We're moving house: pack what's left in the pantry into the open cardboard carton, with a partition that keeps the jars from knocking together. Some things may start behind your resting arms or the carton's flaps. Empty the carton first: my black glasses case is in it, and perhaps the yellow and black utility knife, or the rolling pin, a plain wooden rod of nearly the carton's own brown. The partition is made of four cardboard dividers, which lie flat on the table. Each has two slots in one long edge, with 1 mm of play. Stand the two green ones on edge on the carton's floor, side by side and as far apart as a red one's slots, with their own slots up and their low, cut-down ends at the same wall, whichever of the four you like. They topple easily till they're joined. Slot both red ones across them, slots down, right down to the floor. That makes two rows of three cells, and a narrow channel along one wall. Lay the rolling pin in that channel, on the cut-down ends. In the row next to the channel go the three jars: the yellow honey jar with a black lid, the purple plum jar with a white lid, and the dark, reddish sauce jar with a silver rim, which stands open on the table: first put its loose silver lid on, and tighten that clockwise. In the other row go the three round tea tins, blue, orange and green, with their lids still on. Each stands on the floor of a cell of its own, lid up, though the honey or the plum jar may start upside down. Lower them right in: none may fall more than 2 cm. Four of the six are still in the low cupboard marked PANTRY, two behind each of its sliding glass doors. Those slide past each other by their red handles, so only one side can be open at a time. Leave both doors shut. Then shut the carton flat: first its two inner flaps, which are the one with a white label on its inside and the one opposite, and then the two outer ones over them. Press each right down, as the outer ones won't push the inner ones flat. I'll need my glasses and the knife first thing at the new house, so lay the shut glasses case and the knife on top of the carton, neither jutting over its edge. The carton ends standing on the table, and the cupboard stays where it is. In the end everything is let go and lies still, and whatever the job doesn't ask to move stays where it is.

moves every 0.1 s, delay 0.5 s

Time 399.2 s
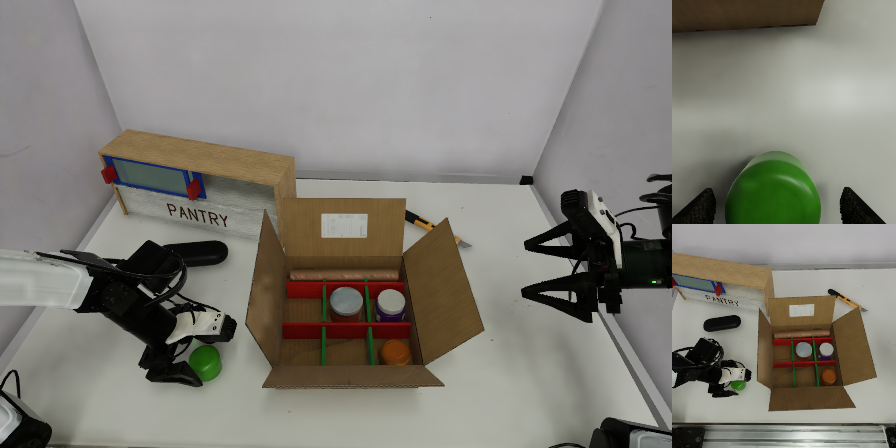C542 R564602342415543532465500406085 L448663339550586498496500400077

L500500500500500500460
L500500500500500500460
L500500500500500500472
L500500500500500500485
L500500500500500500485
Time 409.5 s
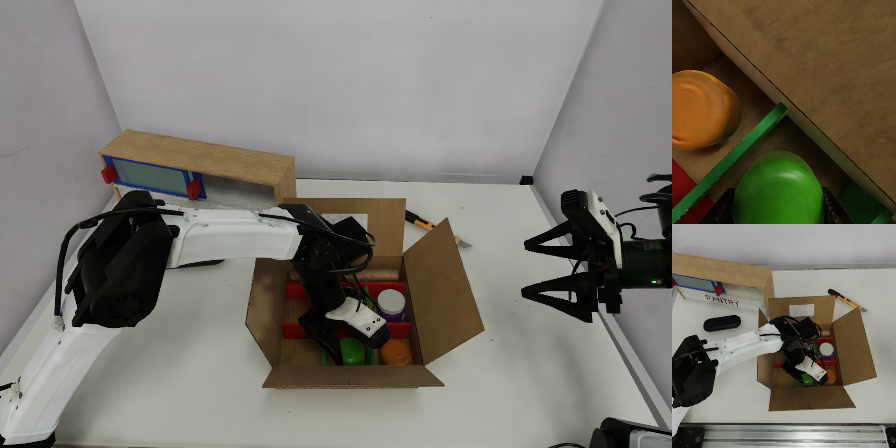C542 R564602342416543532465500406085 L509659342537585464431500428051

L500499501500499500514
L500499501500499500508
L500499501500499500507
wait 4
L496490500500499502500
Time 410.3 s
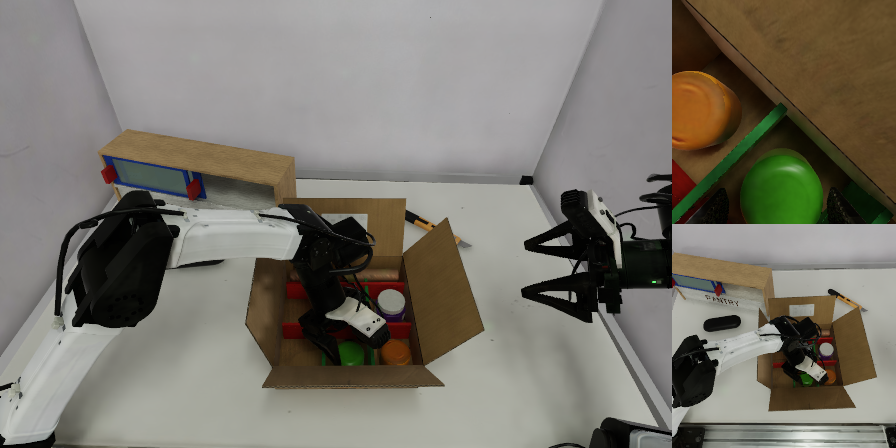C542 R564602342416543532465500406085 L509659342537585464431500428059

L492481499499499504500
L493469499499499503500
L496458501
L500450506502497498500
L502445509502496495500
L502441518503492491460
L503434526503489486460
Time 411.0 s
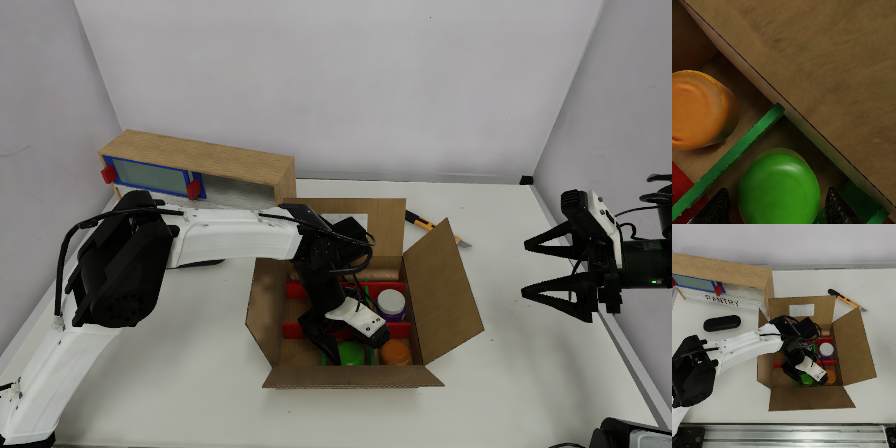C542 R564602342416543532465500406085 L508658342536585463431498428059

L501426535504486482460
L500421541505484479479
L497419546507483477487
L499435533506488481500
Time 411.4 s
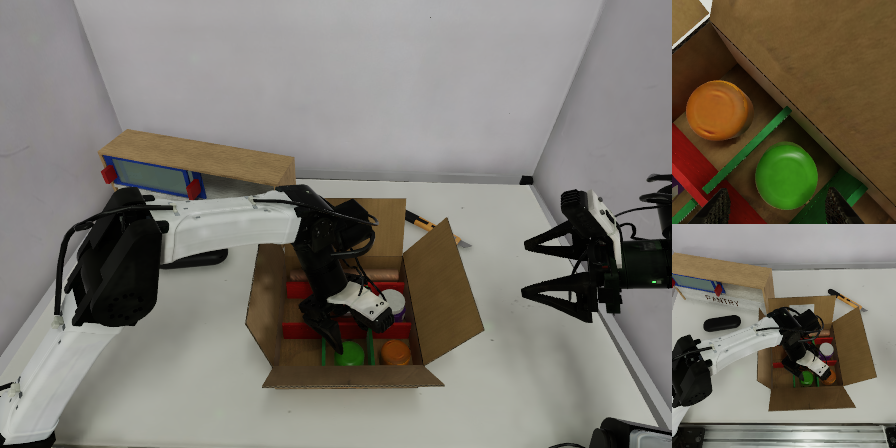C542 R564602342416543532465500406085 L510649345538585464432499426045

L496436535506487481500
L487442537505486482500
L478441545505483481500
L471445545505482482500
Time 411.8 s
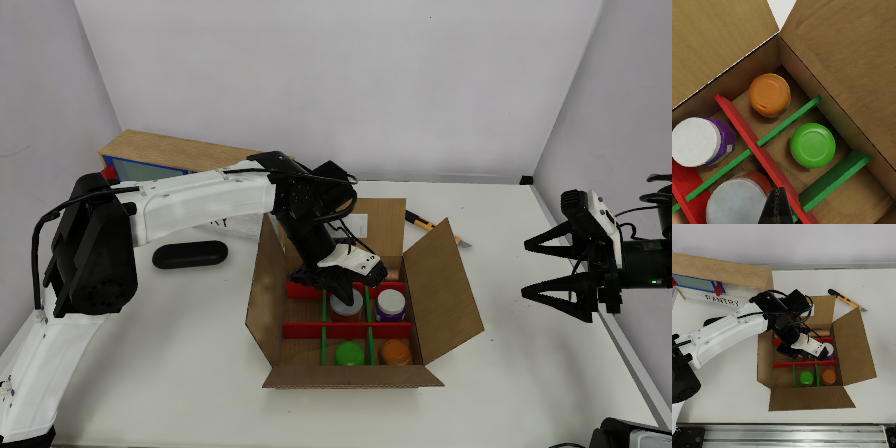C542 R564602342416543532465500406085 L508636355552581471443507418000

L471449541505484483500
L475455532505486485500
L485465520504491489500
L482469519504491490500
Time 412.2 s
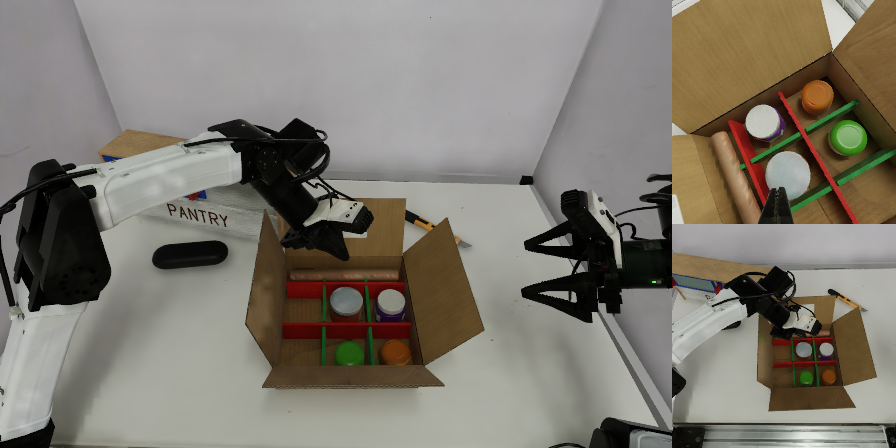C542 R564602342416543532465500406085 L505623367567572482457518411000

L477470521504490490500
L470469524504488490500
L475469520505490491500
L474469520505490491500
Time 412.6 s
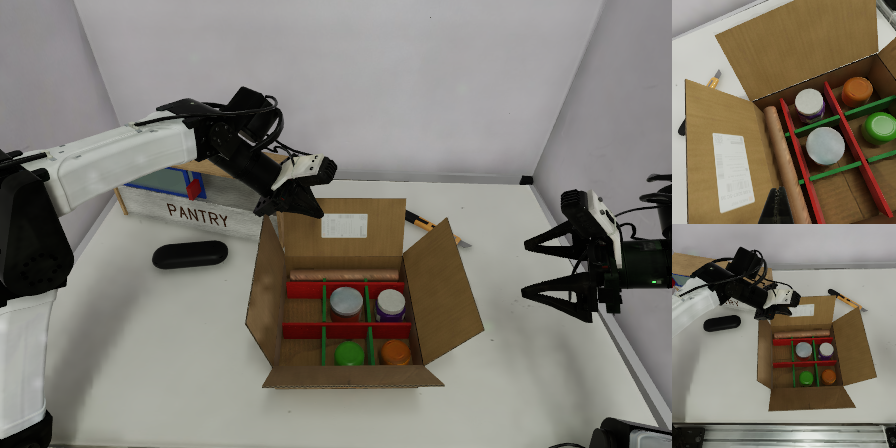C542 R564602342416543532465500406085 L494612381578563498478524405000

L473472518505490491500
L466476520504488491500
L472477517504490493500
L471477516504490493500
